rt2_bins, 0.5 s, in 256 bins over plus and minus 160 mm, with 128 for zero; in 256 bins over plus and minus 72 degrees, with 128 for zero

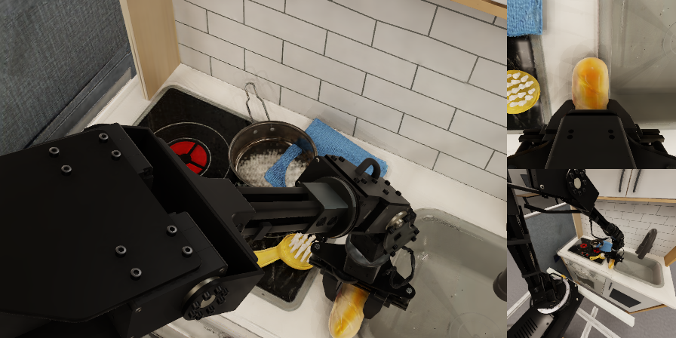R 276 -124 17, -2 -2 -100, 3 -100 2, 31. Camera 15 -166 598, 48 29 -83, 51 -86 0

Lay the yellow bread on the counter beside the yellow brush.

0 129 128 128 128 129 128 28
